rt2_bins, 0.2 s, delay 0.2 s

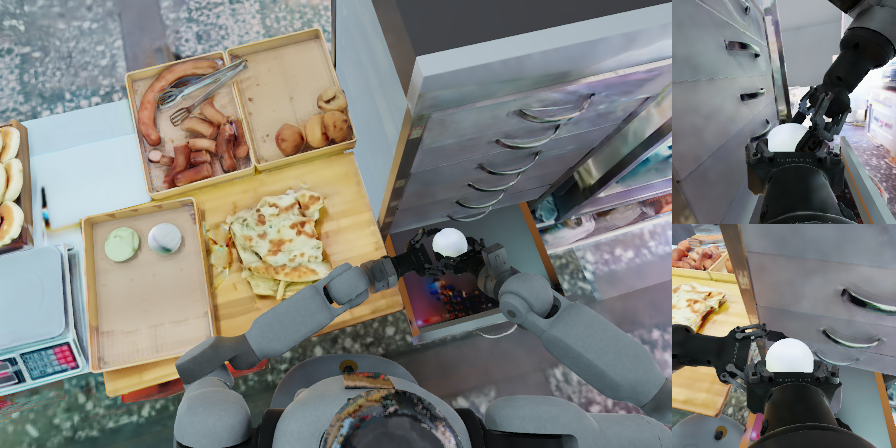R 407 -234 104, 59 28 -76, 44 -90 1, 78. L 407 -243 110, 40 -89 -21, -92 -39 -11, 77. Camera 91 46 1241, 31 0 -95, -1 -100 0

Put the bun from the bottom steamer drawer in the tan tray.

0 129 128 129 128 128 128 1 128 128 128 128 128 128 64
